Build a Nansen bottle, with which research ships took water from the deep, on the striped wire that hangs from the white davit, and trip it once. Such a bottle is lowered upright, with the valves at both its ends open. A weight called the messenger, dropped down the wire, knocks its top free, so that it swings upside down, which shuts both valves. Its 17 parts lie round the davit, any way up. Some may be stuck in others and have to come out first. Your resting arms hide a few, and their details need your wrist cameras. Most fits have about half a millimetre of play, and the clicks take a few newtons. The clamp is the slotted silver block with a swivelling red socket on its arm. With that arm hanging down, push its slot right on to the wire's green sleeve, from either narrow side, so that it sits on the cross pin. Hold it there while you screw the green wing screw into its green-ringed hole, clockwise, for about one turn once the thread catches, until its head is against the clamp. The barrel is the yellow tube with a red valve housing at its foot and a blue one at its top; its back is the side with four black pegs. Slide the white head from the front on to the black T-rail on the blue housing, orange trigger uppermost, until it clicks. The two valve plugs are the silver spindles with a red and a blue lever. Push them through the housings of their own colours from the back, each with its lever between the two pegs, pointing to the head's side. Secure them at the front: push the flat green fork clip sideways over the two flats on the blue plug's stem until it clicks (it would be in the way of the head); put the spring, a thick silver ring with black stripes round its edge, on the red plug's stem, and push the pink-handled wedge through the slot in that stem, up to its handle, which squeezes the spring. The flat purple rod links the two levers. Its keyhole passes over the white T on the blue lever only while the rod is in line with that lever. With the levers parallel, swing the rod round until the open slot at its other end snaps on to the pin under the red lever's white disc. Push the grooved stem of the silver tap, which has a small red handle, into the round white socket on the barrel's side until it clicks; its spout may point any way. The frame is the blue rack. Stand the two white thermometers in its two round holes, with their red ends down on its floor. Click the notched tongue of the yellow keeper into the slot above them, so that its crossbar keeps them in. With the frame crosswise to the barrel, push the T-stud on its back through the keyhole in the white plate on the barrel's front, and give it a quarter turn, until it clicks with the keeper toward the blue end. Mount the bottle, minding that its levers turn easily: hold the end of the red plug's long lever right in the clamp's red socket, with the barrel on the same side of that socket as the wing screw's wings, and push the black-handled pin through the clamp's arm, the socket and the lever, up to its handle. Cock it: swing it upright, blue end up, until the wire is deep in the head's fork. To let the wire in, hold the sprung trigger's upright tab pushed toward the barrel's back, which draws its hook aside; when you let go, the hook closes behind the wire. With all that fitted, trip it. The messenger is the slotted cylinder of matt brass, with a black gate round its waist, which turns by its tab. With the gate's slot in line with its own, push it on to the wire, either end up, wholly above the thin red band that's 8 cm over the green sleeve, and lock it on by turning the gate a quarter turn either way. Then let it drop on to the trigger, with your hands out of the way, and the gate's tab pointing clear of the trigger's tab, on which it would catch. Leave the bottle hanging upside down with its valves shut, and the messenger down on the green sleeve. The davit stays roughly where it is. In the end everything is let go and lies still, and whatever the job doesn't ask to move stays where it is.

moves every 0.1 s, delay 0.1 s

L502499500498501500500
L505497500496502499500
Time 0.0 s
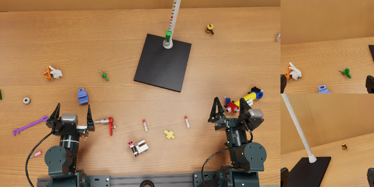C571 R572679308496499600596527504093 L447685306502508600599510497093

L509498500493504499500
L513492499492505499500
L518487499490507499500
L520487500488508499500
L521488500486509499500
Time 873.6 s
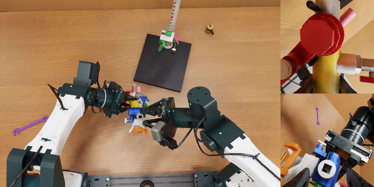C571 R502674292407535510480427565045 L497694309584554504535441572028

R500502499
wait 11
R499502500
R498503500
R496504500501500500500
R496505501
R498506500
R500507500
R501506500
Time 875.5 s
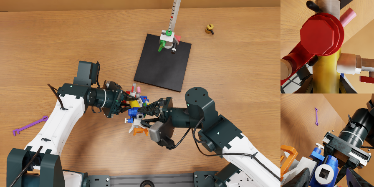C571 R501674292406534511480425563045 L497694309584554504535441572028

R501506500
R501506499
R501506499
R501506499
R501506499
R501506499
R501504499
R501502500
hold
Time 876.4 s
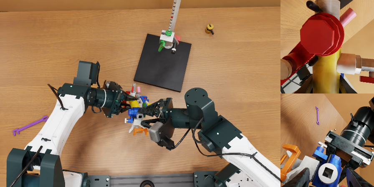C571 R501675292407534511480426564045 L497694309584554504535441572028

R500501500
R499502500
hold
hold
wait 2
R500501500500501500460
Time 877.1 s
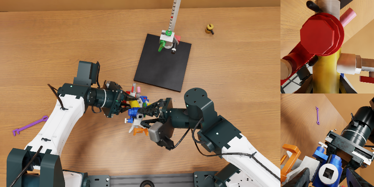C571 R501676292407534511480426564045 L497694309584554504535441572028

R500500500501501500460
R501500500500500500479
R501500499500500500479
R501500499500500500479
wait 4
L500500500500500499514
L500500500500500499512
L500500500500500499510
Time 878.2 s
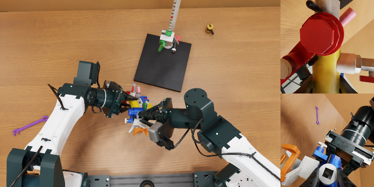C571 R501677292407536512480427565022 L498693308585553503535440572039

R499493500 L498502501
R498493500 L498503502
R498493500 L498503501
R498493499 L496501502
R498493499 L493499504502499501500
R498493500 L491497503
R498493500 L489495503
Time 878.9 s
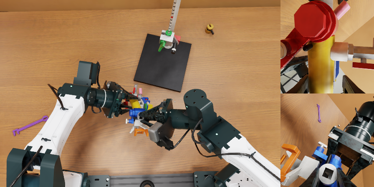C571 R501678292407536512480427565022 L498693308585552502534441573039

R498492500 L486495504
R498492500 L483495504503499502500
R498492500502499502490 L481496505504499503500
R498490500503498502490 L480499504504500505500
R497489501504498502490 L478506504506501508500
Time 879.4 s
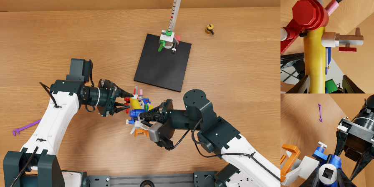C571 R502679292408537512480429567022 L493688308586550503532440573039

R497488501505498503490 L477511505509502511500
R496486502505498503490 L475519506512504514500
R497487502505498503490 L472525507513506518500
R496486502505498503490 L469530508515508521500
R496486502505498503490 L467534508516509524500
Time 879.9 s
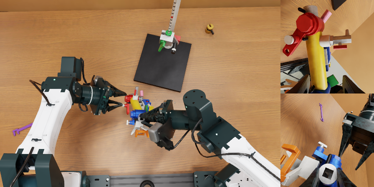C571 R502679292408538511479429568022 L487689311582556507540434563039

R498482506505498503490 L465535507517511525500
R499477510505498503490 L464535507516512526500
R501481514501498501490 L462535506515513527500
R503481519500499500490 L460535505514513527500
R506482522497499499490 L458534504513514527500
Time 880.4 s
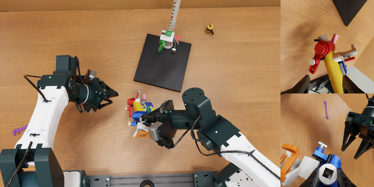C571 R504682293411544509476438574022 L478697314570571510562433541039

R508485523495499499490 L457533503512515528500
R510484524492499500490 L457531501511517528500
R512483524491499501490 L456530500510517528500
R512480523489499503490 L454529500509518528500
R512478522489499505490 L453528499507518528500
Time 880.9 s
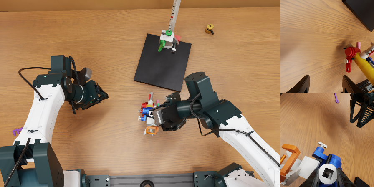C571 R512687299418557501476463590022 L466704315553584512582445518039

R511475521489499507490 L452526498506519528500
R511474520490499509490 L452525497505520528500
R508473518493499510490 L451523495503521528500
R505473517495500511490 L450522494502521528500
R501473514498499511490 L450520493500522528500
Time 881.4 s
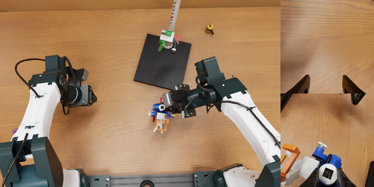C571 R519687304420559492480487597022 L454709316535593511594466494039

R500475512499499511490 L449519492499522528500
R497477510501499511490 L449517490497522527500
R495479510503499510490 L449516489496522527500
R495479508503499510490 L449514488494523527500
R495480508503499509490 L449513486492523526500
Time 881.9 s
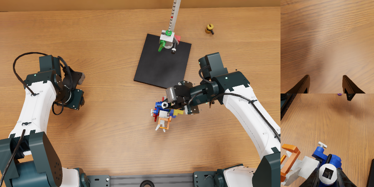C571 R521686305419557490481490598022 L441713315515599507594488469039

R495480508503499509490 L449510485491523526500
R495480508503499509490 L449509484490523525500
R495480508503499509490 L450507484488523525500
R495480508503499509490 L450506483487523524500
R495483506503498508490 L450504482485523524500
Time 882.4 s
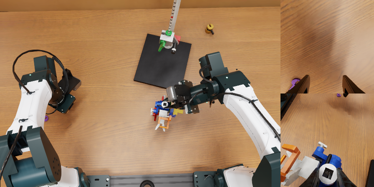C571 R520684306417555491482488598022 L429715313495600501583504445039

R496488503501498506490 L450502480484523523500
R497494500500499504490 L451500480483523522500
R498496500 L452499479482523522500
R499497499 L454499478480522521500
R499497499 L455499477479522520500
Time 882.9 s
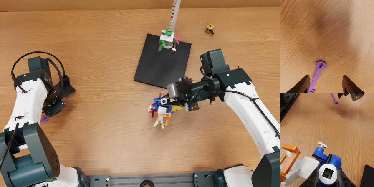C571 R520682307415552491481486597022 L417715309476597493564510424039

R499497499 L460503475479518517500
R499497499 L466506474481515515500
R499497499 L472508474482511512500
R499498499 L477509474484509510500
L478510476486506510500
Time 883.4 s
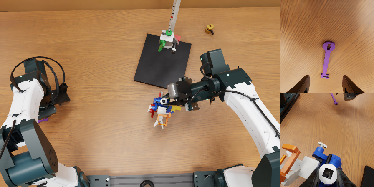C571 R519681307415551491481486597022 L409715305466593486549505413039

L479509480488505510500
L479508482488504509500
L480507481488504509500
L481507483490503508500
L481507485492502508500
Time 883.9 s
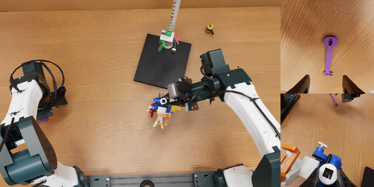C571 R519681307414551491481486597022 L405717306462591486545505411039

L484507483491501508500
L487507481490501507500
L489507480490501507500
L489507480490501507500
L489507480490500507500
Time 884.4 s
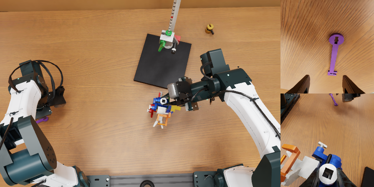C571 R519681307414551491481486597022 L404717306461591487544506411039

L489506481490500507500
L489506481490500507500
L489506481490500506500
L489505481491500506500
L489505481491500507500
L489505481491500507500
L489505481491500506500
L489505481491500507500
L489505482491500507500
L490505482491500506500
L490505482491500506500
L490505482491500507500
L490505482491500507500
L489505482491500506500
L490505482491500506500
L490505482491500507500
L490505482491500507500
L490505482491500506500
L490505482491500506500
L490505482491500507500
L487510481490500507495
L484515480490500507495
L480523477489500507500
L479525474488500507500
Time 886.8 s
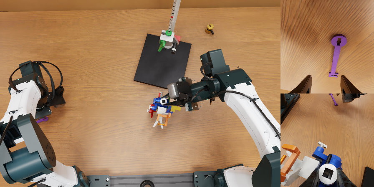C571 R519681307414551491481486597022 L402720307460591487545507411035

L480524473487501507500
L484518474488501507500
L485516474488501507500
L486515475489500506500
L486514475488500506500
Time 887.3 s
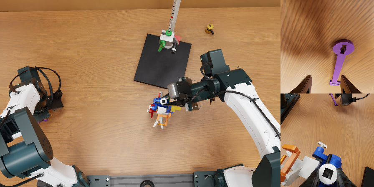C571 R519681307414551491481486597022 L398726305459590486545506411035

L487514475489500506500
L488513476489501506500
L488512474489500506500
L488512474489500506500
L489510475489500506500
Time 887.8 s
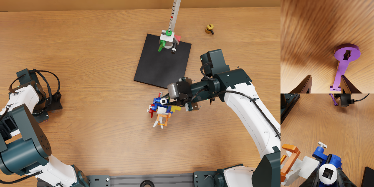C571 R519681307414551491481486597022 L396729304459590486545506411035

L491508476489500506500
L492507476489500506500
L492506477489500506500
L493506477489500505500
L492506477490500505500
L493505477490500506500
L493506477490500506500
L493505477490499505500
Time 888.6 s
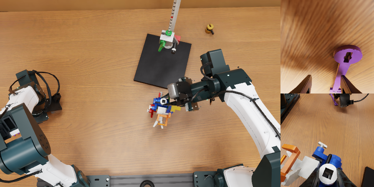C571 R519681307414551491481486597022 L396730304459590485544505410035

L493505477490499505500
L493505477490500505500
L493505478490500505500
L493505477490500505500
L493505477490499505500
L493505477490499505500
L493505477490499505500
L493505478490499505500
L493505477490499505500
L494505479490500505500
L495505480491500504500
L495505481491500504500
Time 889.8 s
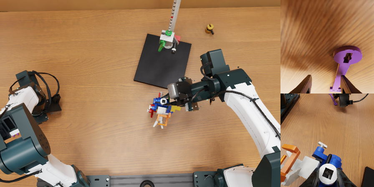C571 R519681307414551491481486597022 L395730303458589484544505410035

L496505482492500504500
L496505482492500504500
L496505482492500504500
L496505483492500504500
L496505483492500503500
L497505485493500502500
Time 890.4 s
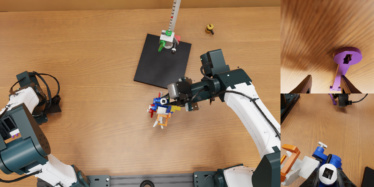C571 R519681307414551491481486597022 L395730302456588482544503410035

L497505487494499502500
L497505487494499502500
L497505486494499502500
L497505485494499502500
L497505485494499502500
L498505485494500502500
L498505486495500501500
L498505487495499501500
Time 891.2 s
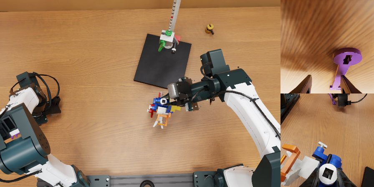C571 R519681307414551491481486597022 L394730301455587481543503410035

L498505487495499501500
L499505488496499501500
L499505488496499501500
L499505488495499501500
L499505487495499501465
L499505488496499501465
L499504489496499501490
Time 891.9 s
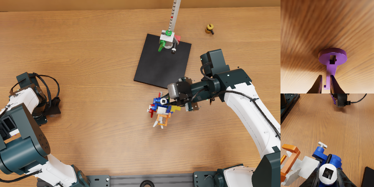C571 R519681307414551491481486597022 L394730300455587480544502410000

L499504490496500501500
L499504491496500501500
L499504491496499501500
L499504491497499501500
L499504491497500501500
L499504491496500501500
L499504490496499501500
L499504491496499501500
L499504491496500501500
L499504491497500501500
L499504491496499501500
L500501496498500500500
L500497501499500500500
L499494502500500500530
L497490503501500501530
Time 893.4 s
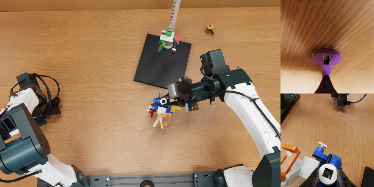C571 R519681307414551491481486597022 L394730300455587480544502410012

L491491501500500502517
L485491500500500503500
L482493497499499504500
L482495495498500503500
L486495498498501503500
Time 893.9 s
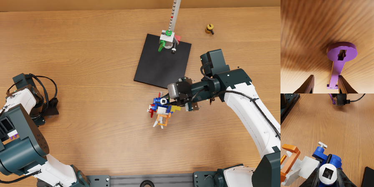C571 R519681307414551491481486597022 L392730298457588479545500411029

L489498498498501503500
L492500498498501503500
L494502495497500503500
L495504493496500502500
L495504494497500503500
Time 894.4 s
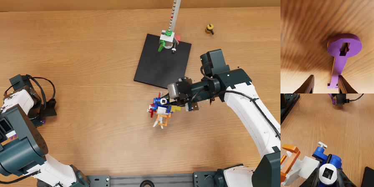C571 R519681307414551491481486597022 L391730298456588479544501410029

L494505496498500503500
L495506496498500503500
L496506494497500502500
L498506493496500501500
L499506492496499501500
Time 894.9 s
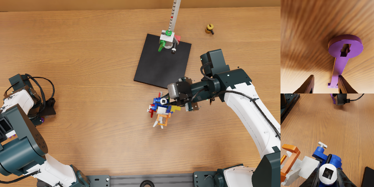C571 R519681307414551491481486597022 L389730300454587481544503410029

L499506492496499501500
L498506492496499501500
L498506492496499501500
L499506492496499501500
L499506492496499501500
L499506492496499501500
L498506492496499501500
L499506492496499501500
L499506493497499500500
L500506494
L500506494
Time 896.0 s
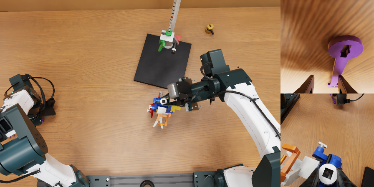C571 R519681307414551491481486597022 L389730299454586480544503410029

L497496498499500501500
L494487503501499502500
L496486501500499501500
L496485500
L496485501501500502500
L497486500501500502500
L497486500501500502500
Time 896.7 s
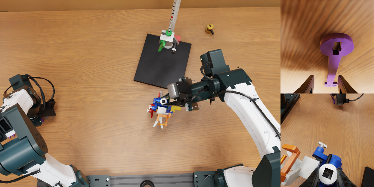C571 R519681307414551491481486597022 L390730298455587478544499410029

L496486501
L496487502
L495487502502500503500
L495487502502500503500
L495487502502500503500
L495487502502500503500
L495487502502500503500
L496489502
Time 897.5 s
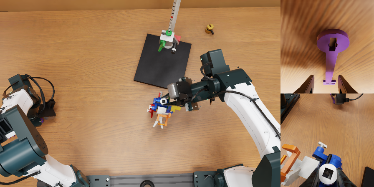C571 R519681307414551491481486597022 L390728298455587478544500410029

L497493501
L497496501
L497497501
L497497501
L497497501
L497497501
L497497501
L497497501
L498498500
hold
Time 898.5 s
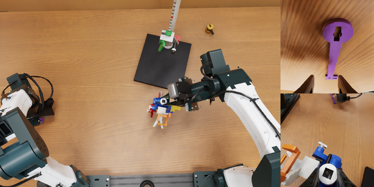C571 R519681307414551491481486597022 L389726298454586479544502410029

hold
hold
L501503497499500499519
L503505495499500499519
L504507493499500498508
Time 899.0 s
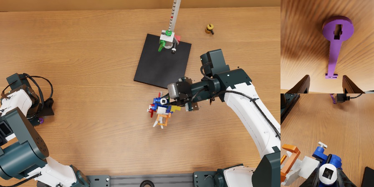C571 R519681307414551491481486597022 L389726298454586479544501410047

L505509492
L506511491499500497500
L507512492499500497500
L505511493
L503510494500501498500
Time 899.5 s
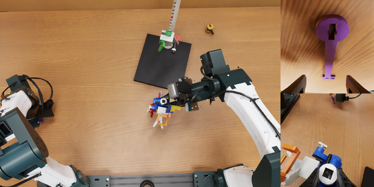C571 R519681307414551491481486597022 L389727297454586478544501410048

L502509494
L503508494499501499500
L505508495
L505507495
L505507495
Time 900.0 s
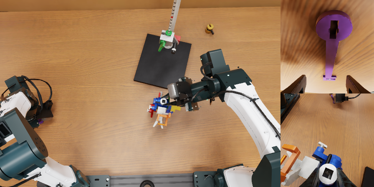C571 R519681307414551491481486597022 L388728296453586479544501410048

L505507495
L505507495
L505507495
L505507495
L505507495
L504505496
L503503498
L502502500
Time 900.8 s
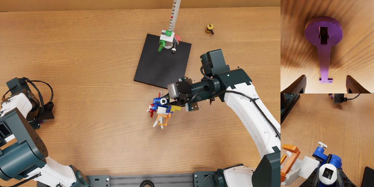C571 R519681307414551491481486597022 L389729295454586478544500410048

L502502500
L502502500
L502502500
L502502500
L502501501
L502501501
hold
L501501501
L501501501
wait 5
L502503500
L502505500499500499500
L502507499
L501508499
L501508499500500499500
L502509499
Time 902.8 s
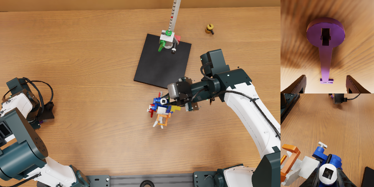C571 R519681307414551491481486597022 L388729296453586479544502410048

L503508497
L503507497
L503507497
L503507498
L503507498
L503506498
L503506498
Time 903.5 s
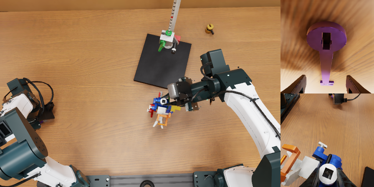C571 R519681307414551491481486597022 L388730295453586479544502410048

L503506499
L502505499
L502505499
L502505499
L502505499
L502505499
L502505499
L502504499
L501503500
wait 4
L501502500
L501502500
L501502500
L500502499
L500502499
L501502500
L501502499
L501502500
L501502499
L501502499
L501502499
L501501499500500500482
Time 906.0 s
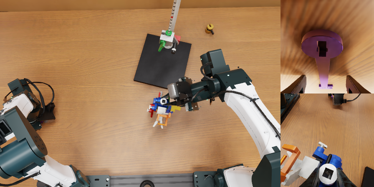C571 R519681307414551491481486597022 L389731295454586478543501410048

L501501499500500500482
L500501500500500499462
L501501500500500499470
L501501501500500499491
L501501501500500499492
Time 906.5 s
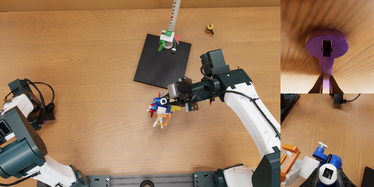C571 R519681307414551491481486597022 L389731295453586478543500410009

L501501501500500499492
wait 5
L498495505502500500492
L496489509503500501492
L496484508503500501492
L497480507503500501492
L503477500503500500492
L508473495504501499492
L511466497509503498492
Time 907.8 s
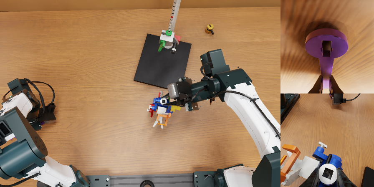C571 R519681307414551491481486597022 L391728294457588478543498410009

L515465498512505497492
L522468504516509495492
L528472510519512494492
L533478515520514493492
L536482518520515491492
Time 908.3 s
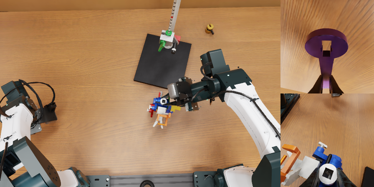C571 R519681307414551491481486597022 L399717295461592499535514407009

L537486525520516491492
L538488530520515491492
L528491523515511493492
L529491522514510493492
L531490524515511493492
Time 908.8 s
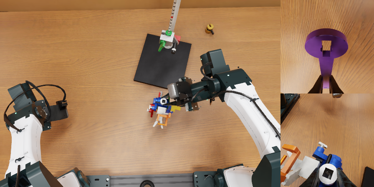C571 R519681307414551491481486597022 L411715304473593524522530407009

L528490521513510494492
L530488520513510493492
L534487522515511492492
L529487518513509493492
L533486517513510492492
